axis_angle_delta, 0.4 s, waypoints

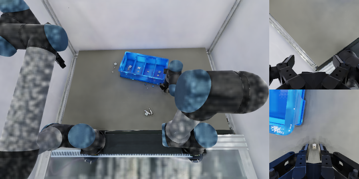R 353 -189 28, 0 0 -100, -7 -100 0, 23. L 314 409 415, 1 -2 -100, -64 -77 1, 85. Camera -150 12 967, 48 3 -88, 0 -100 -4

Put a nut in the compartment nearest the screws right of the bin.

right position: 0.0 -0.1 -0.6
left position: 0.0 0.0 0.0
